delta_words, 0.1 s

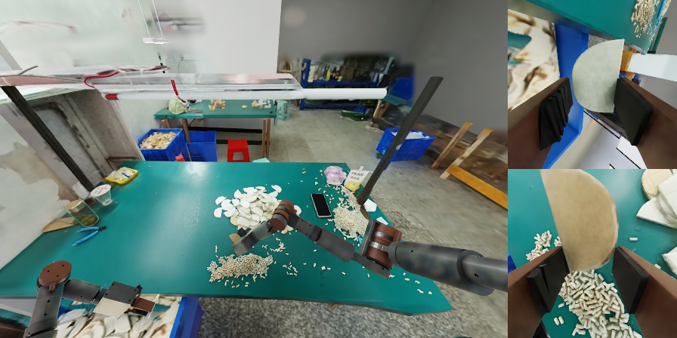R -63 704 370, -50 85 19, 64 20 74, 41. L -380 736 154, 78 62 -8, 62 -78 7, 38. Base. Camera 786, 0 61 79, 100 1 0

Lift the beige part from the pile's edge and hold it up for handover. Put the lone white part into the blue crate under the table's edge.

R left 14 up 2 near 5 tipaway 4 ccw 9 tipleft 2 close 15 L left 40 down 12 near 38 tipaway 1 cw 1 tipleft 2 close 12 B500500500
